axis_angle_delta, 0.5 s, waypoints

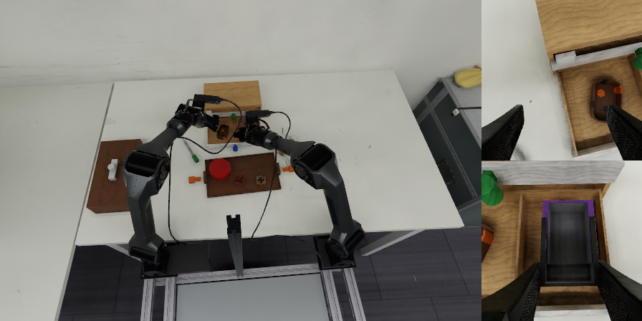R 466 -43 45, 59 0 -81, 1 -100 1, 52. L 492 144 102, 51 -11 -85, -21 -98 0, 81. Camera -171 18 954, 49 -1 -87, -5 -100 -1

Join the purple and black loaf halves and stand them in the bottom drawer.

right position: 0.0 0.4 -0.6; rotation: 0.48 0.21 0.85 0.9; gripper: 4.1
left position: 0.0 0.0 0.0; rotation: -0.70 -0.20 0.68 0.6; gripper: 8.2
